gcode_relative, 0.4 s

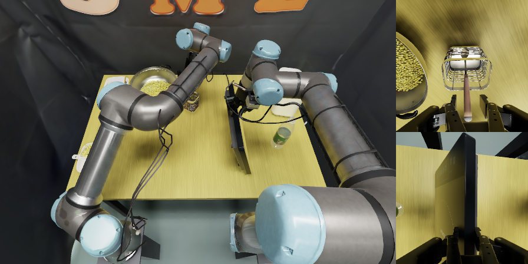R 448 -158 260, 0 15 -99, -3 99 15, 30. L 679 59 149, -38 25 -89, -55 -83 0, 45. Camera -91 11 956, 54 -1 -84, -1 -100 1

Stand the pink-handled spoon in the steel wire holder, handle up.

T1 G91 G1 X0.0 Y0.0 Z0.0 A0.0 B0.0 C0.0 S0.1
T2 G91 G1 X-2.2 Y7.4 Z53.7 A0.0 B0.0 C0.0 S44.8
